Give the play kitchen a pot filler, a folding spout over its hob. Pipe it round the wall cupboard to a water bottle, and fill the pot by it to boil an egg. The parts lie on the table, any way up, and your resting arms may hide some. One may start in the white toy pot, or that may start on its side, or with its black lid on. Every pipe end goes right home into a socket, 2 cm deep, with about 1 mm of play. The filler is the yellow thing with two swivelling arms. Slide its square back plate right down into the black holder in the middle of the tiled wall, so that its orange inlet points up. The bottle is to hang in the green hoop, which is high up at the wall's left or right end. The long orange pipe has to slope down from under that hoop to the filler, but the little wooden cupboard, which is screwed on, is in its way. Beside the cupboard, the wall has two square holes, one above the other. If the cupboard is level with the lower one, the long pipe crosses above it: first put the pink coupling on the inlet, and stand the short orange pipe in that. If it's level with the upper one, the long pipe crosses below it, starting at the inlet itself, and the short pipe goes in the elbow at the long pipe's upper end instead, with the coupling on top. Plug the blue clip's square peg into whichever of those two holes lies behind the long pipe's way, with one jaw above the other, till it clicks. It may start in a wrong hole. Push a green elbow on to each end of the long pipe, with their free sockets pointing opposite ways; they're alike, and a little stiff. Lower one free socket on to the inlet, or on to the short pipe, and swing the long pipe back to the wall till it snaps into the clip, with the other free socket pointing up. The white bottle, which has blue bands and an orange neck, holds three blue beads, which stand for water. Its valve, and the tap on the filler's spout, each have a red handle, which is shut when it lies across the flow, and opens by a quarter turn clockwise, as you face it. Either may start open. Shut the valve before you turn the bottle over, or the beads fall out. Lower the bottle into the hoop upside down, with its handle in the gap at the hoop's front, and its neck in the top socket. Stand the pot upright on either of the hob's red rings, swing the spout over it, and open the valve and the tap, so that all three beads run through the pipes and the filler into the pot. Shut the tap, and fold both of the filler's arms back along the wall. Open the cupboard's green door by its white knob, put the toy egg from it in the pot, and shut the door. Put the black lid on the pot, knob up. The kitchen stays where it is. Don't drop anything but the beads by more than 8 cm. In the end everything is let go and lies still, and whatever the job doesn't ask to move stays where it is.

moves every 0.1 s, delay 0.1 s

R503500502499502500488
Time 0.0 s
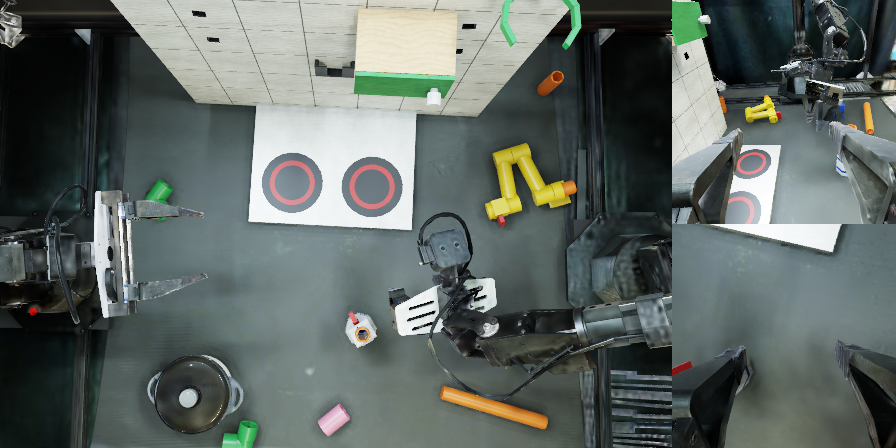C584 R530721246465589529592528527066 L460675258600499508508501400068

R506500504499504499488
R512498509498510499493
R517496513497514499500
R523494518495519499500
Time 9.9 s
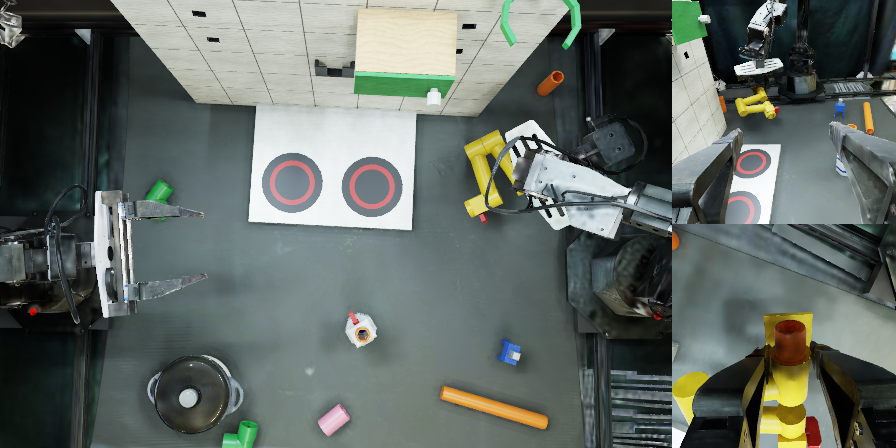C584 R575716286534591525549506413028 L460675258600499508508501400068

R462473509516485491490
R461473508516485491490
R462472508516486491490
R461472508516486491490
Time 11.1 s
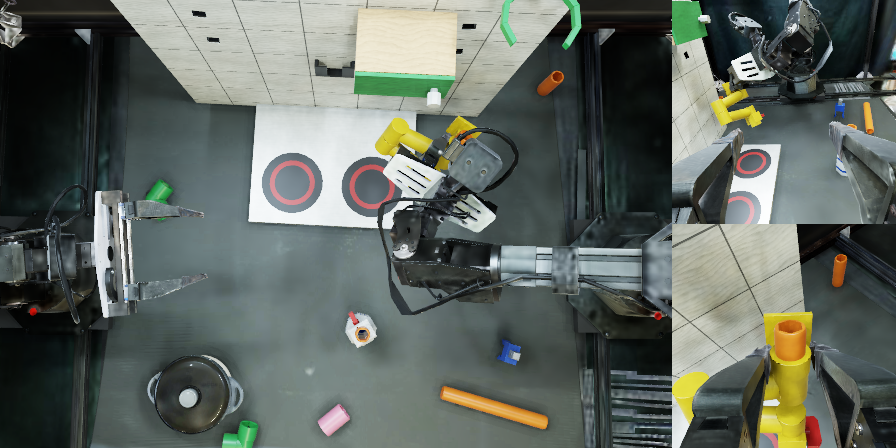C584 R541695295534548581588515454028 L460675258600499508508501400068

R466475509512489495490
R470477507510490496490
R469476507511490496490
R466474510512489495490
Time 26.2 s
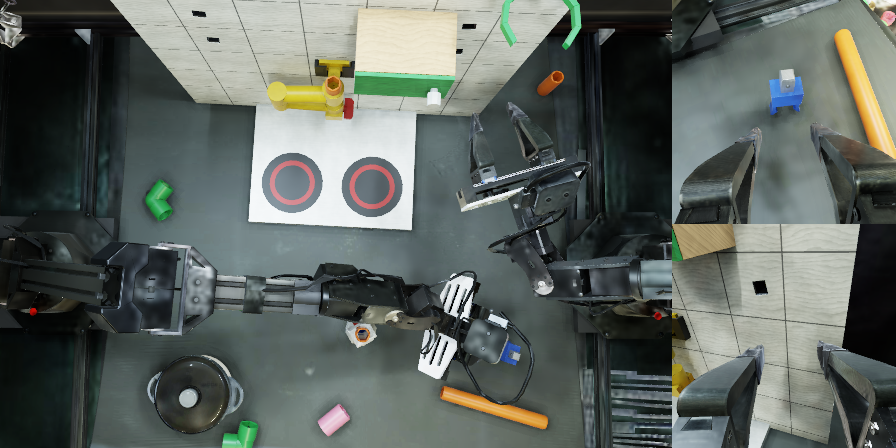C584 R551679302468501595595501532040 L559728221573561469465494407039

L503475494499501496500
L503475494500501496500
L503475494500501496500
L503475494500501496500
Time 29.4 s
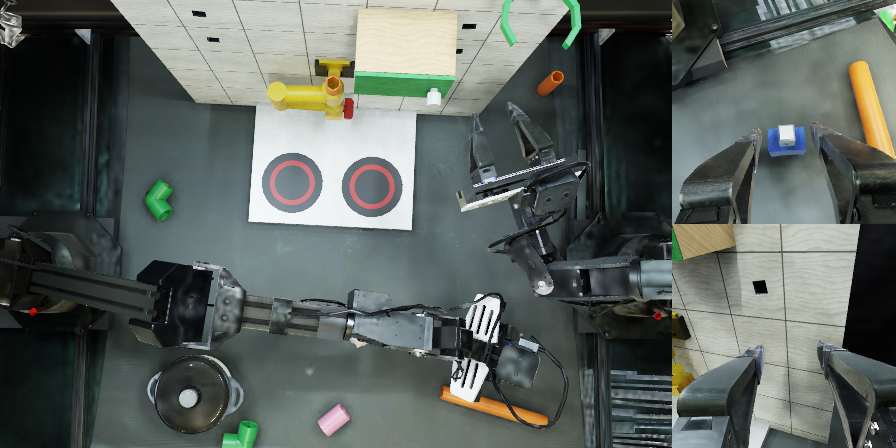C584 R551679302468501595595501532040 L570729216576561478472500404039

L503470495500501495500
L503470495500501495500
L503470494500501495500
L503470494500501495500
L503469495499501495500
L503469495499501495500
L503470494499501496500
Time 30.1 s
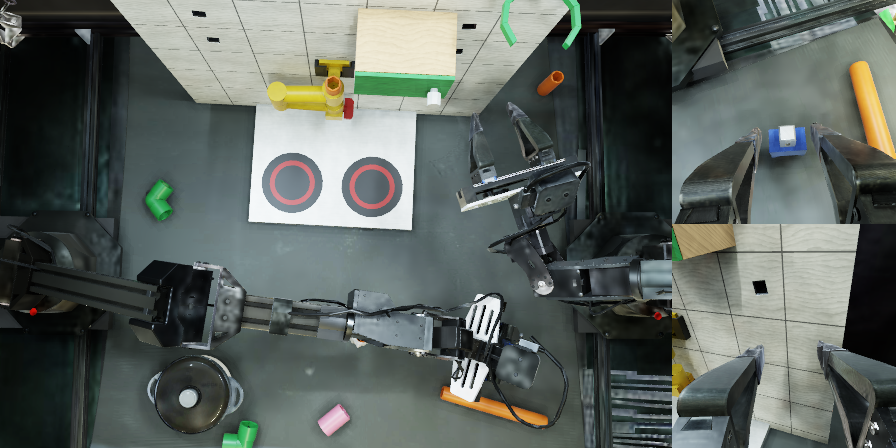C584 R551679302468501595595501532040 L570729216576561478472500404039

L503471495500501496500
L503470495499501495500
L503470495499500495500
L503471494499500495500
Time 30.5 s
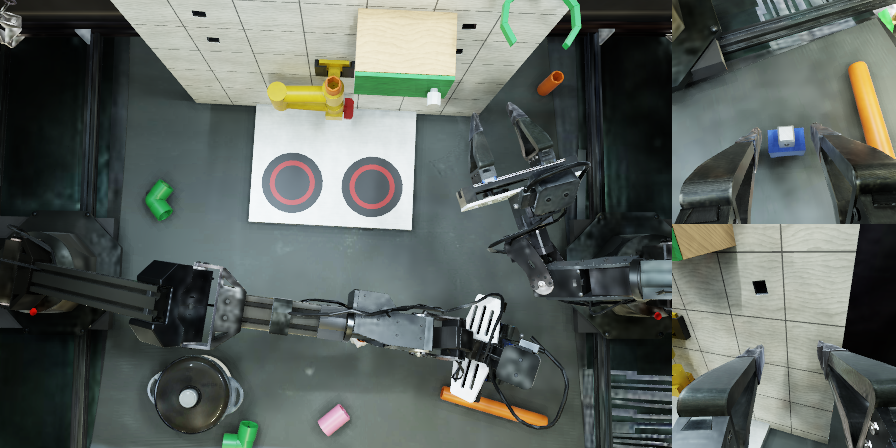C584 R551679302468501595595501532040 L570729216577560477472500404039

L502471494500501496500
L502473495500501496500
L502471495499501496500
L502471494499501496500
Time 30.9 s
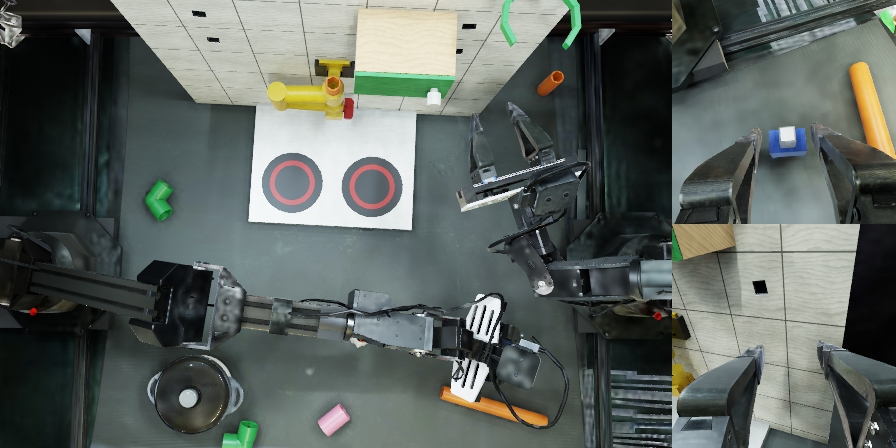C584 R551679302468501595595501532040 L570729216576561478472500404039

L502472494499501496500
L503471495500501496500
L502470493500501496500
L503468494499501495500
L503467494499501495500
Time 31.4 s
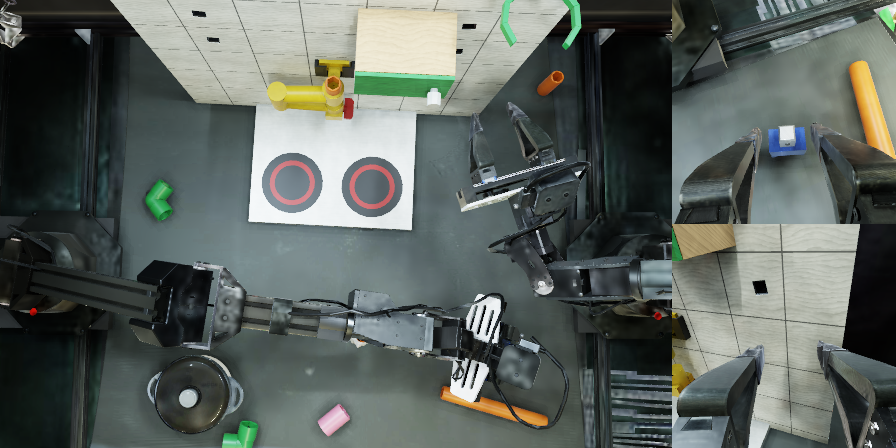C584 R551679302468501595595501532040 L570729216576561478472500404039

L503468495499500495462
L503469495499501495462
L503468495499501495475
L503469496499501495480
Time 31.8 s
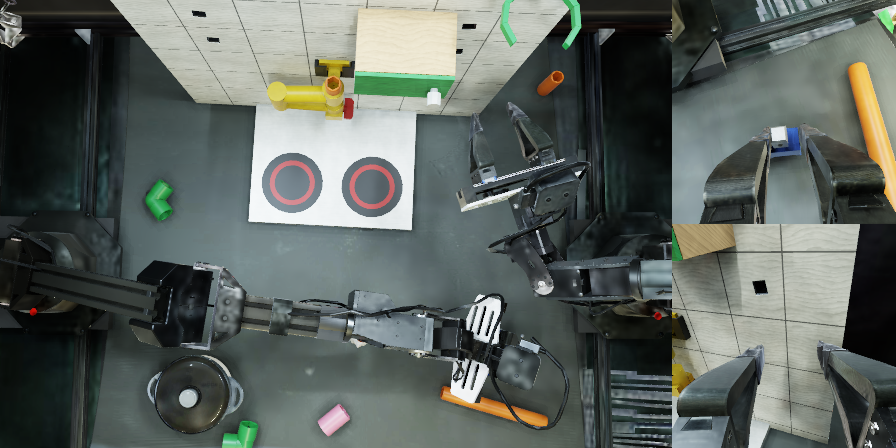C584 R551679302468501595595501532040 L570729215576561477472500404021

L503468494500501495480
L502470495500500496480
L503469495499500495490
L503469495499501495490
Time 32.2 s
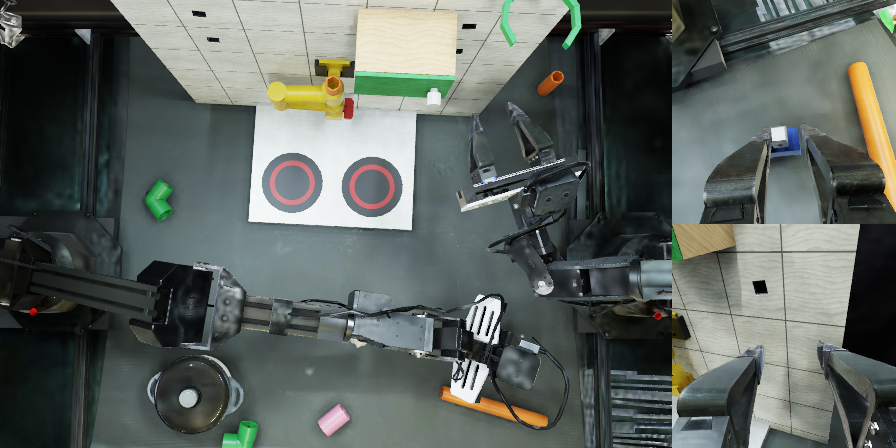C584 R551679302468501595595501532040 L570729216576561478472500404021

L503467495499501495490
L503469495499501495490
L503468494499501495490
L503469496500501495490
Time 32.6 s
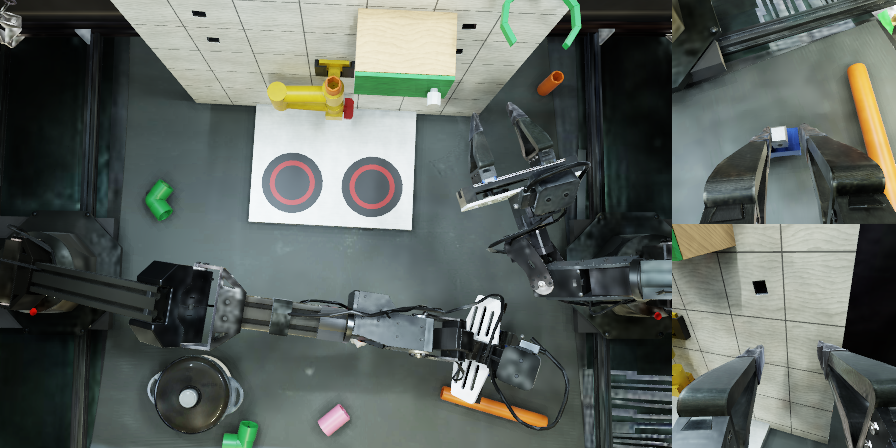C584 R551679302468501595595501532040 L570729215576561477472500404021

L503469496500501495490
L502469495500501495490
L503468496500501495490
L503468494499501495490
L502469494500501496490
L503468496500501495490
L502469494499501495490
L503468495499500495490
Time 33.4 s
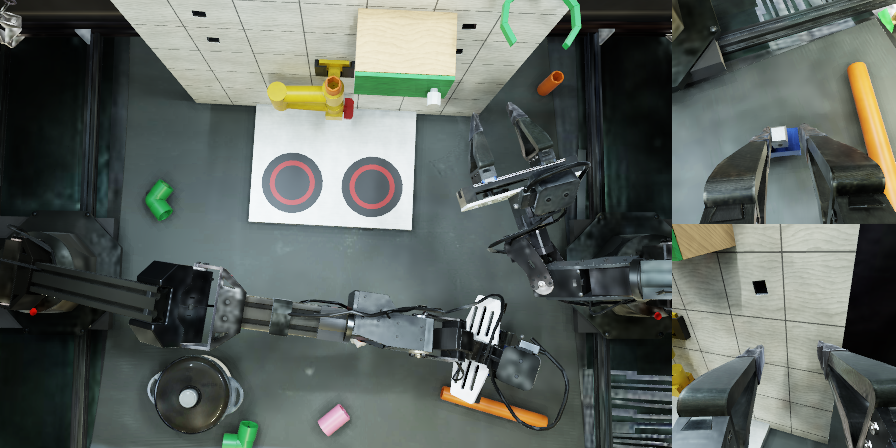C584 R551679302468501595595501532040 L570729215576561478472500404021

L502470496499501496490
L502470495499501496490
L503469495499501495490
L503468495500501495490
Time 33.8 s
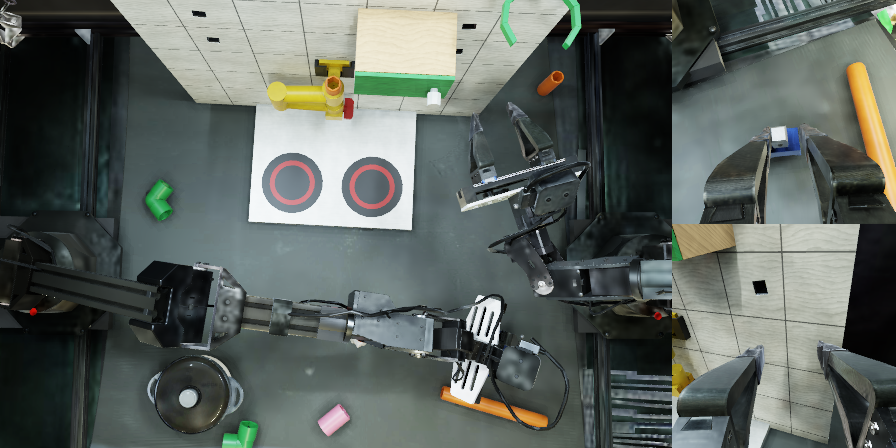C584 R551679302468501595595501532040 L570729215576561477472500404021

L503468496500500495490
L503468496500500495490
L503469495499501495490
L503469495499501495490
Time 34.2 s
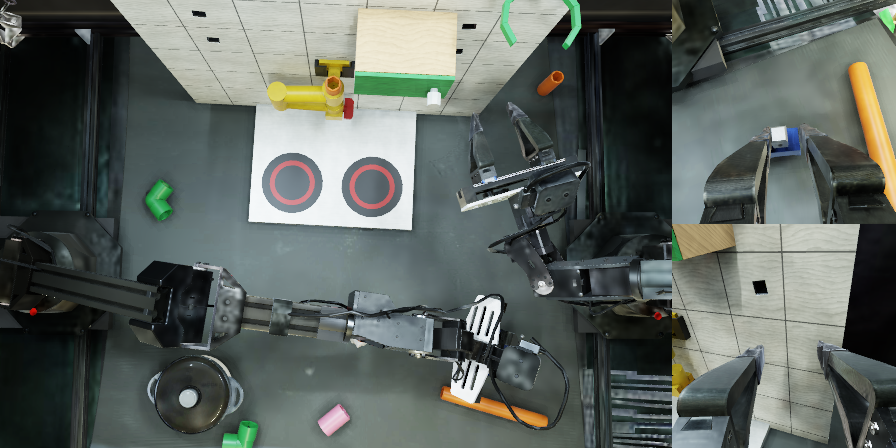C584 R551679302468501595595501532040 L570729215576561478472500404021

L503469495499501495490
L503468495499501495490
L503468495499501495490
L503468496499500495490
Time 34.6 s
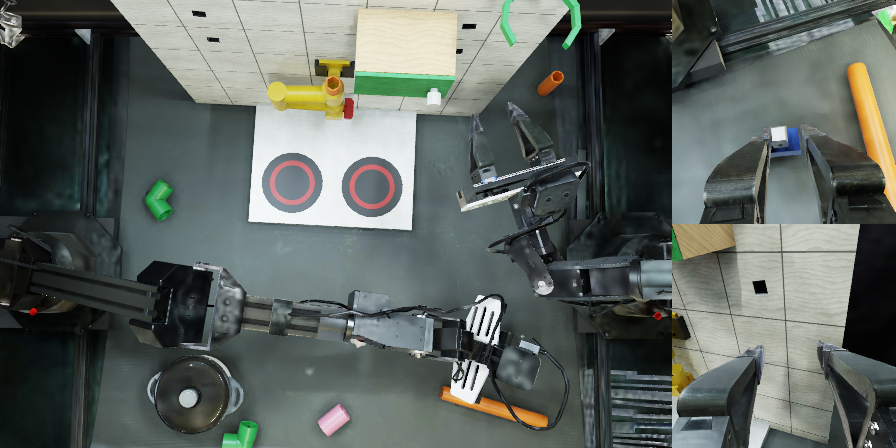C584 R551679302468501595595501532040 L570729215576561477472500404021

L503468496500500495490
L503470496500501495490
L503468495499501495490
L503468495499501495490
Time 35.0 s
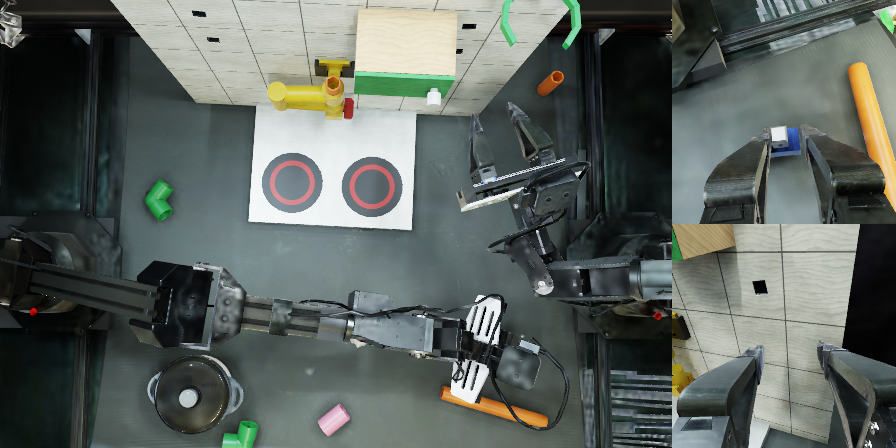C584 R551679302468501595595501532040 L570729215576561478472500404021

L503469495499501495490
L503469496500501495490
L503469496500501495490
L503469496500501495490
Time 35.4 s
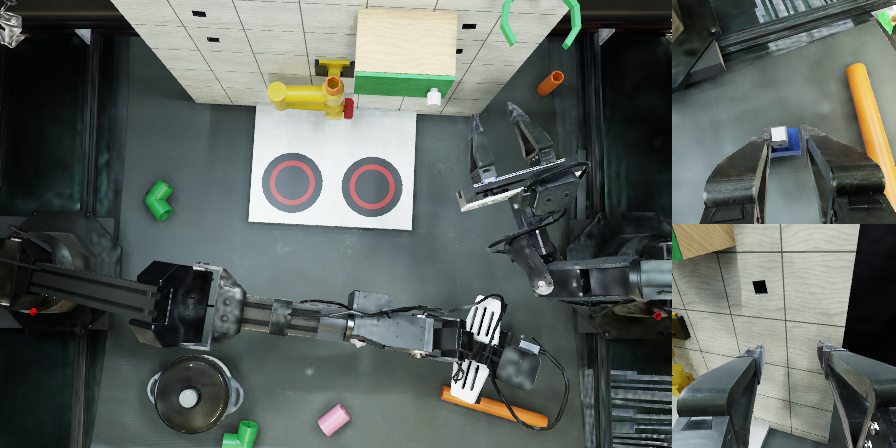C584 R551679302468501595595501532040 L570729215576561477472500404021

L503469496499500495514
L502470496500501496510
L502469496500501496508
L503470496499501496500
L504467495499500495500
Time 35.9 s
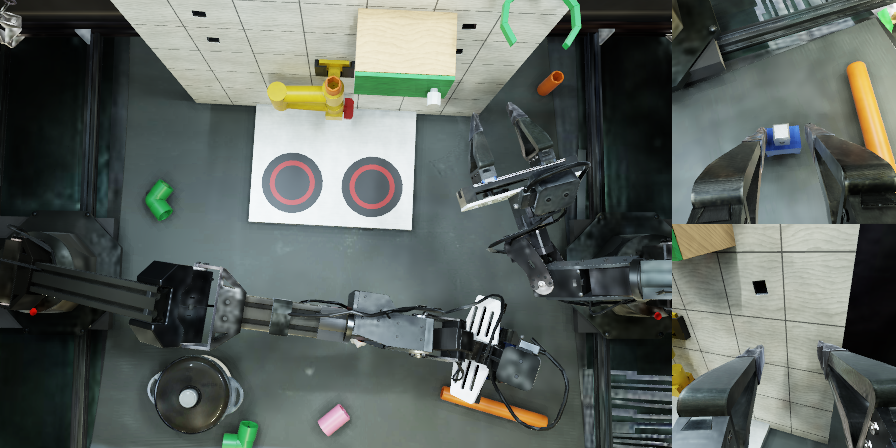C584 R551679302468501595595501532040 L570729215576561477471500404030

L504468496499500495500
L504468496499500495500
L503468494499501495500
L504468495499501495500
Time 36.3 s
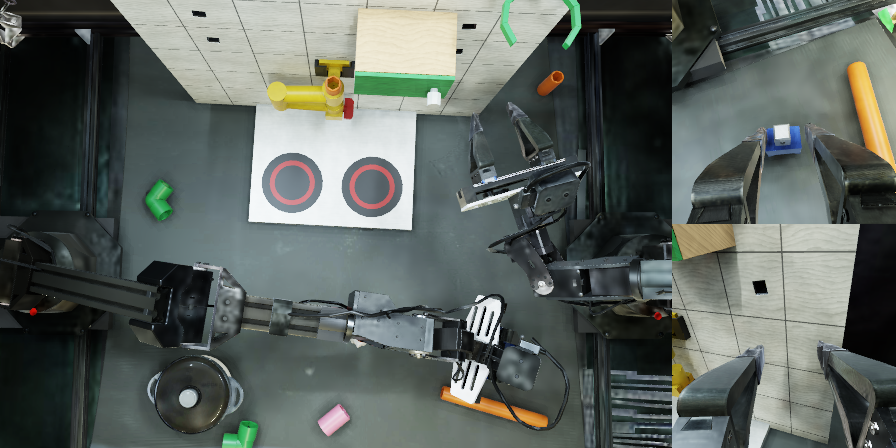C584 R551679302468501595595501532040 L570729215576561478472500404030

L505465495499501494500
L505465495499501494500
L505464496500501494500
L505464496499500494500
L504466495499501494500
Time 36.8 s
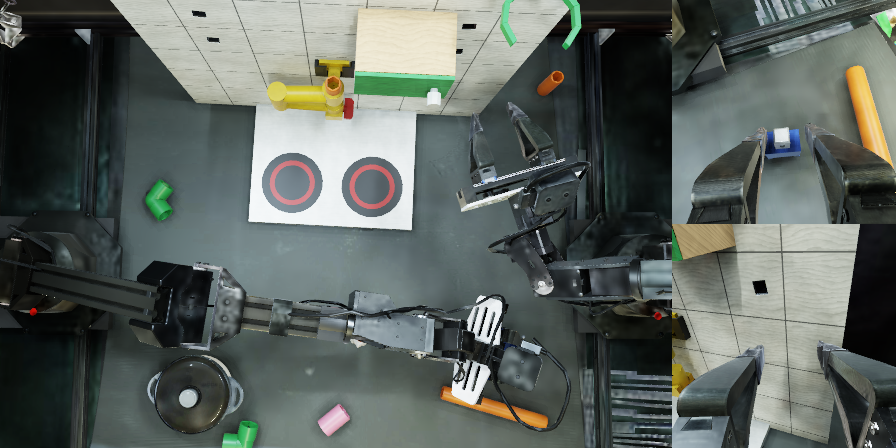C584 R551679302468501595595501532040 L570727215576560477472500404030

L504468495499501494500
L504468494499501494500
L503468496500500495500
L503468496500500495500
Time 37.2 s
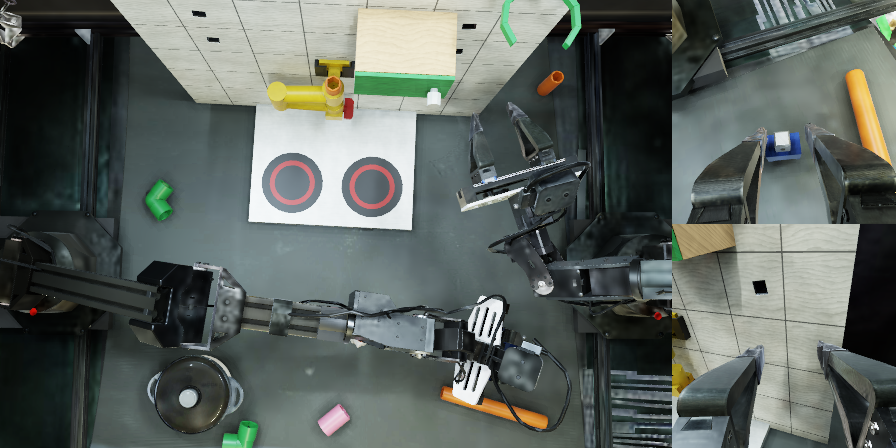C584 R551679302468501595595501532040 L571727215577559477472500404030

L503468495499501495470
L503469496499501495470
L503467495499501495483
L503468496500501495490
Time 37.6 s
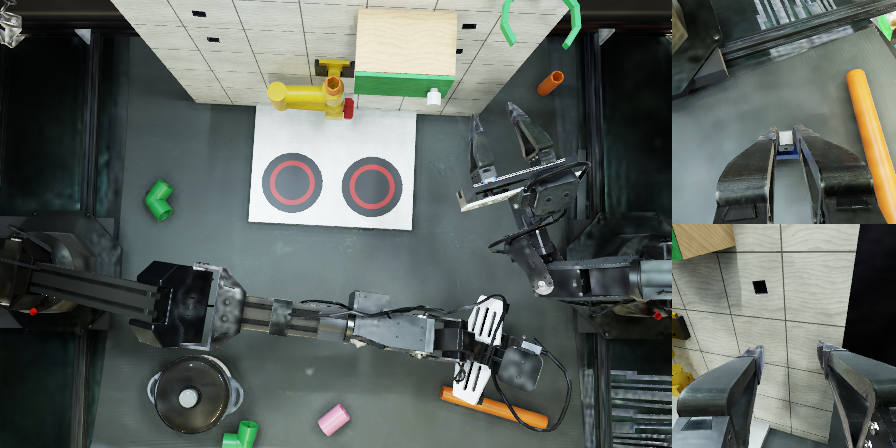C584 R551679302468501595595501532040 L571727215577560477472500404011

L503469495500501495490
L503469496500501495490
L503469495499501496490
L502470495499501496490
L503469496499500495490
L503468496499500495490
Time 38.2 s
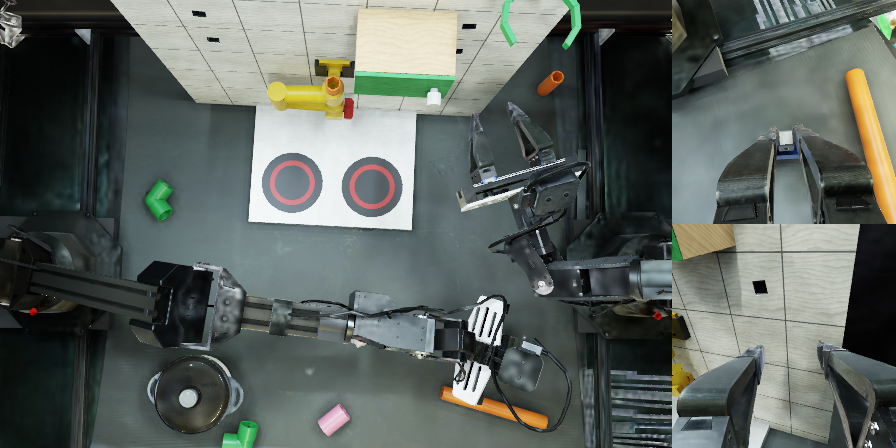C584 R551679302468501595595501532040 L571727215577560477472500404011

L503470496499500495490
L503470495499501495490
L502470495499501495490
L502469496500501495490
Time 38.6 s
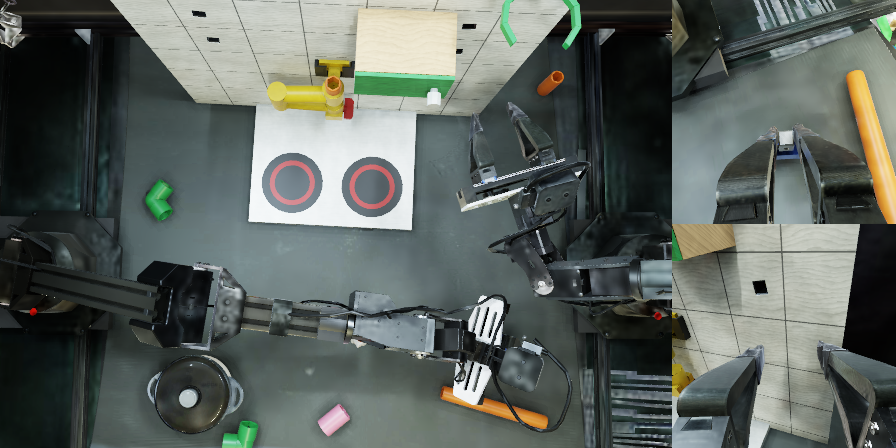C584 R551679302468501595595501532040 L571727215577559477472500404011

L502471496500500496490
L502471496500500496490
L502470495499501496490
L502469495499501495490
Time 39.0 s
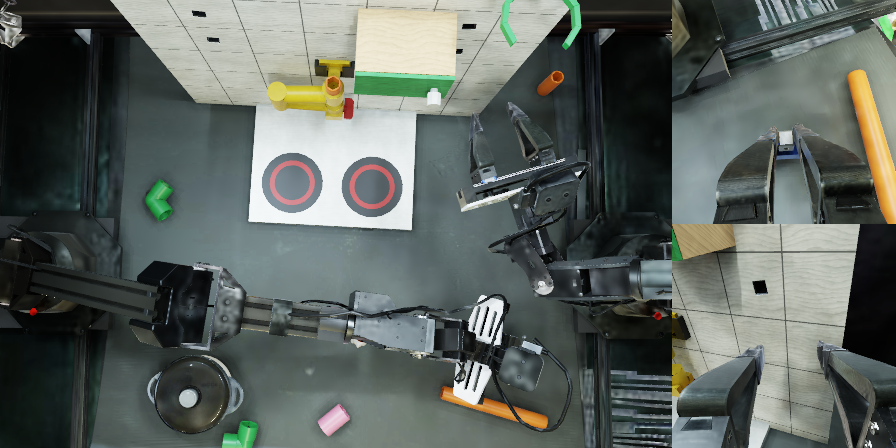C584 R551679302468501595595501532040 L571727215577560478472501404011

L502470495499501495490
L502470495499501495490
L502471495500501496490
L502471496500501496490
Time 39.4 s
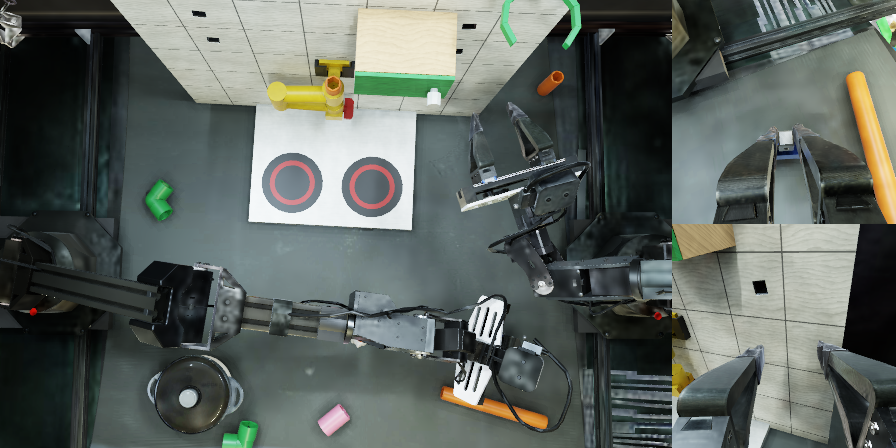C584 R551679302468501595595501532040 L571727215577559477472500404011

L502470496499501496490
L503468495499500495490
L503469496499500495490
L503470496499501495490
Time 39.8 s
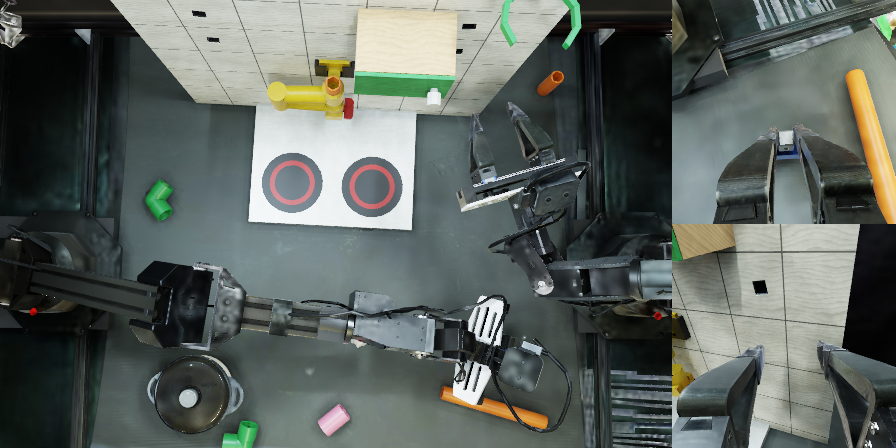C584 R551679302468501595595501532040 L571727215577560478472500404011

L503468495499501495490
L503470496500501495490
L502471496500500496490
L502470496499500496490
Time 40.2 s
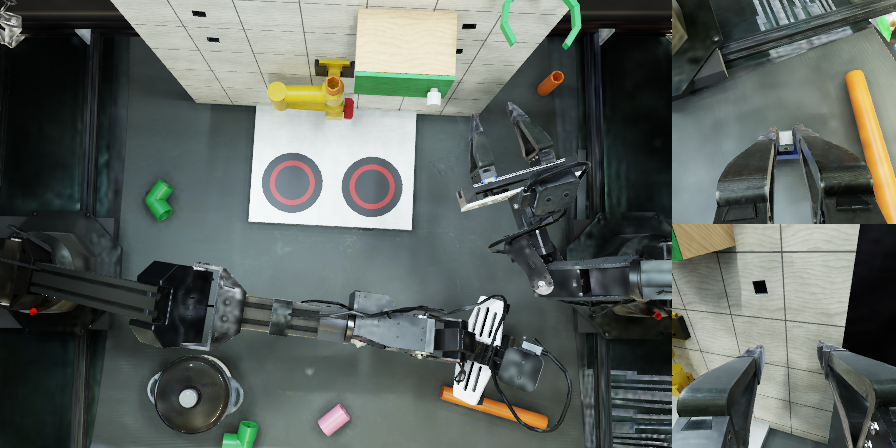C584 R551679302468501595595501532040 L571727215577560478472501404011

L502470495499501496490
L503469495499501495490
L503468495499501495490
L503467494500501495490
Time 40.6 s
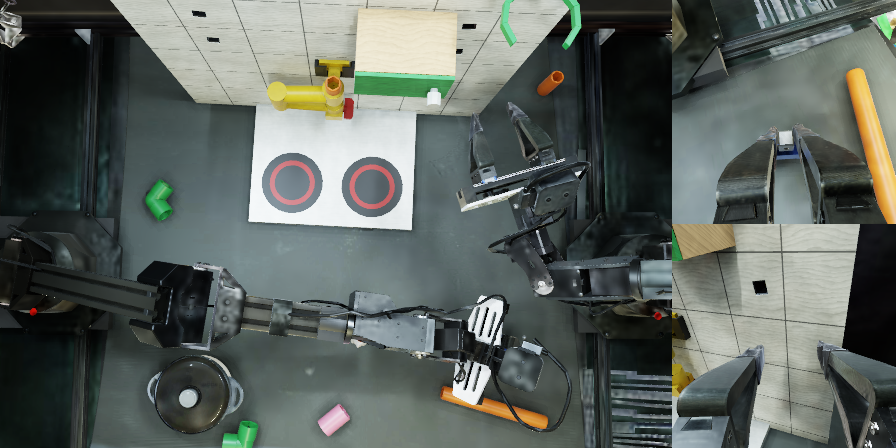C584 R551679302468501595595501532040 L571727215577560477472500404011

L503469495499501495490
L502464496499501495490
L501460496499500495490
L497453498499500495490
L493444499498500494490
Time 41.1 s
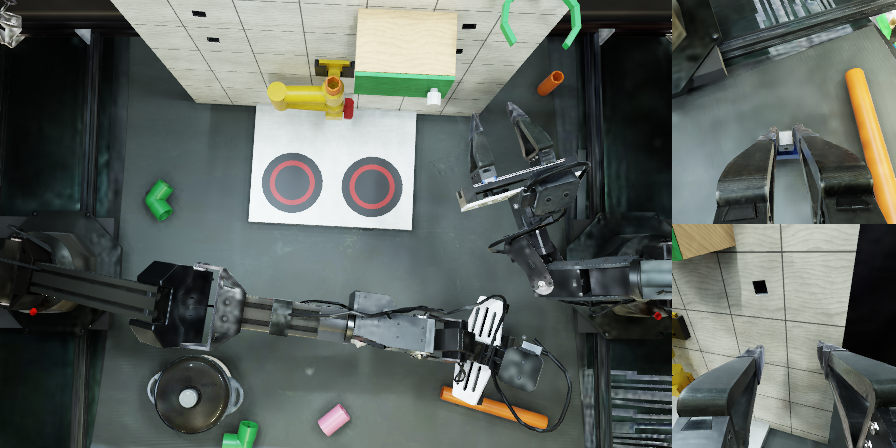C584 R551679302468501595595501532040 L570727215576561477472500404011

L486437502495498493490
L481431506491497491490
L474436513487495489490
L469442520484492489490
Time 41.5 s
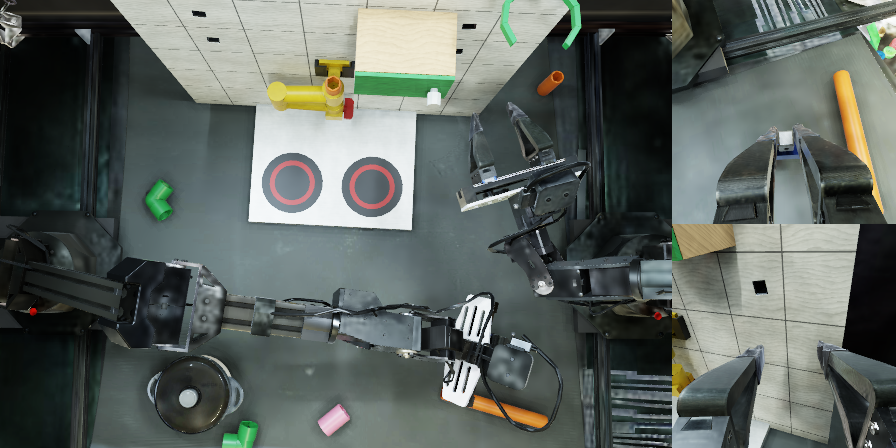C584 R551679302468501595595501532040 L563719216578557474473494404011

L478450518486492491490
L481453516486492492490
L485458510489495493490
L483455509488495492490
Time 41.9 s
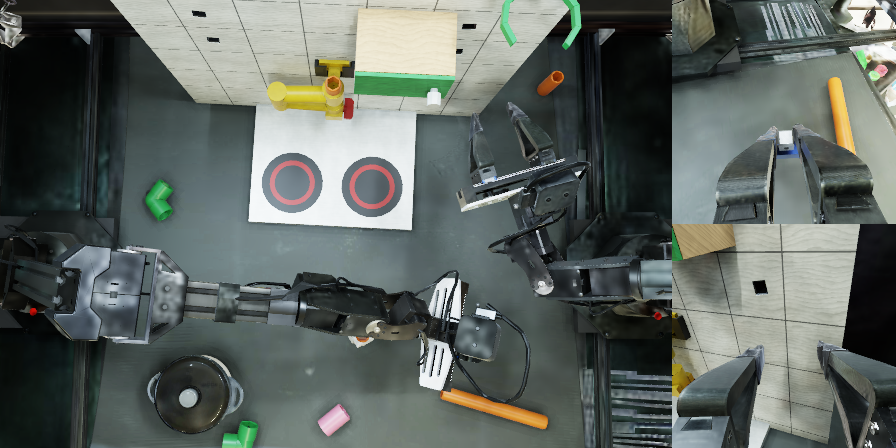C584 R551679302468501595595501532040 L556714221583549474480483404011

L484458510489495493490
L486459510489494493490
L483457513487493493490
L486458510489495493490
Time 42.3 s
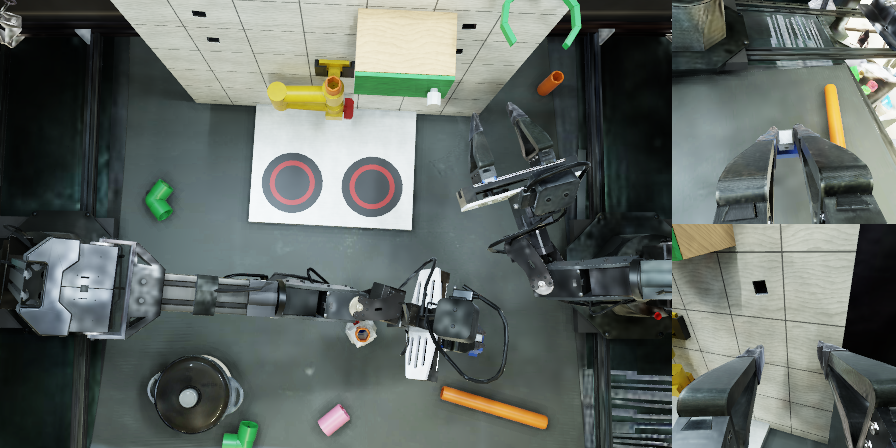C584 R551679302468501595595501532040 L551710225586544474484475404011

L480454512485494492490
L482456511487495493490
L478452515484494492490
L475450518483494491490
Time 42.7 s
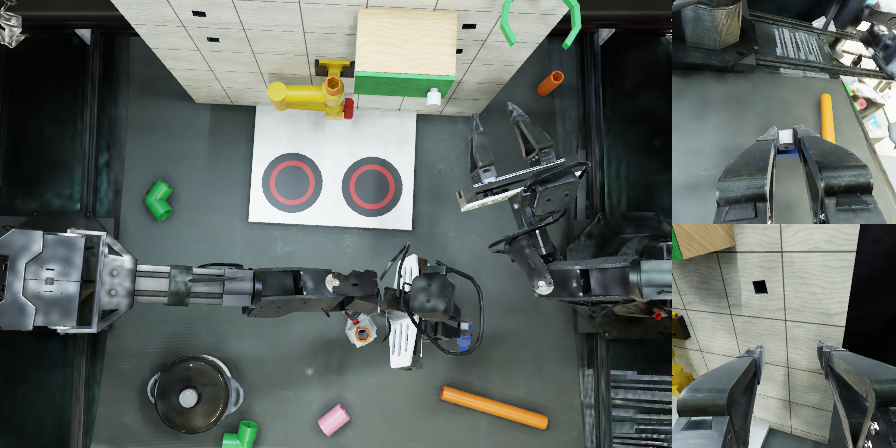C584 R551679302468501595595501532040 L544704231590537475492460409011

L478452516486495490490
L478451518485494490490
L476451520484493490490
L479454517487495490490
